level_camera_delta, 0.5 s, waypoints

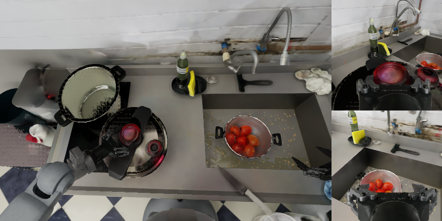R 470 719 148, -28 60 75, 93 -1 36, 102. L -186 703 227, 65 44 62, 69 1 -72, 80. Camera 899, -6 91 42, 100 7 0

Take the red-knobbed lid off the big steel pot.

L502593499500500499458
